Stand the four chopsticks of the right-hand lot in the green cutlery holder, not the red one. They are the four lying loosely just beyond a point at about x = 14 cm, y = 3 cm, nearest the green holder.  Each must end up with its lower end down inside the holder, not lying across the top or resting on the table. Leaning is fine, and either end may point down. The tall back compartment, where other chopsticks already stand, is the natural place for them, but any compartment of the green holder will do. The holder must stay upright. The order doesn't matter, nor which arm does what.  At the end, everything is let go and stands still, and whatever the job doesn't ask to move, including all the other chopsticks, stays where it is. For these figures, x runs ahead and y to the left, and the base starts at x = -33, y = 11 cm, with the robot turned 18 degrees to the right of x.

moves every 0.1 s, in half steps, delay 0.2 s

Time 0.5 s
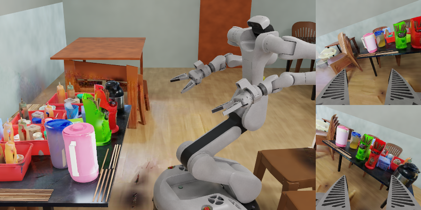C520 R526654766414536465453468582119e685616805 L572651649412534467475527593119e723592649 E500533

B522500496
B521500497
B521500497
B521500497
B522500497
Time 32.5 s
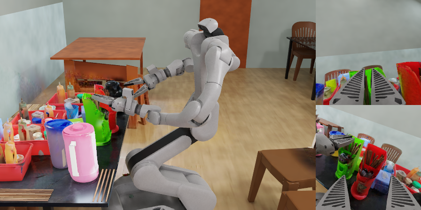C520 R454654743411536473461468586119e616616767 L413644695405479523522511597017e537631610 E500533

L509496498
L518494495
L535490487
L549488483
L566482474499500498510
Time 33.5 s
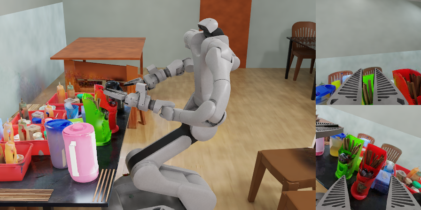C520 R454654743411536473461468586119e616616767 L435633686405479524523510597037e554625597 E500533

L547482468500498500507
L531490480
L515498490e525494493
L506502495e517502499
L504508501
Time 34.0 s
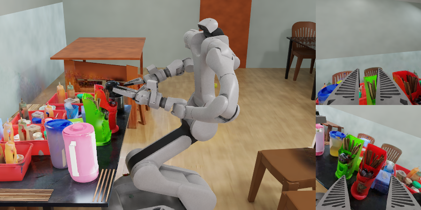C520 R454654743411536473461468586119e616616767 L445628679405479523522510597050e563618590 E500533

L502504501
hold
hold
hold
hold
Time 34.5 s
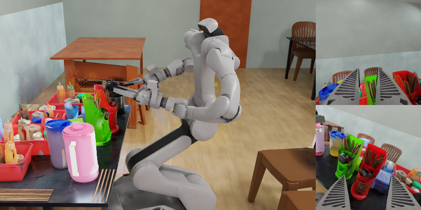C520 R454654743411536473461468586119e616616767 L446629679405479523522510597050e565619590 E500533

hold
hold
hold
hold
hold
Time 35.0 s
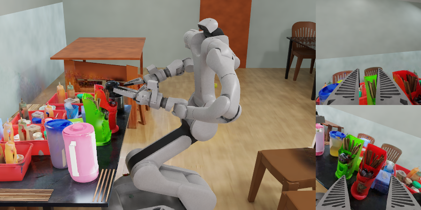C520 R454654743411536473461468586119e616616767 L446629679405480523522510597050e565619589 E500533

hold
hold
hold
hold
hold
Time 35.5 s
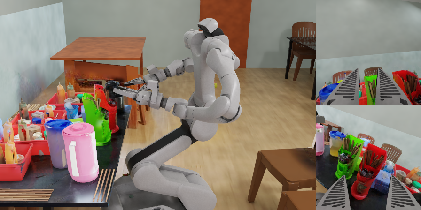C520 R454654743411536473461468586119e616616767 L446629679405480523522510597050e565619589 E500533

done
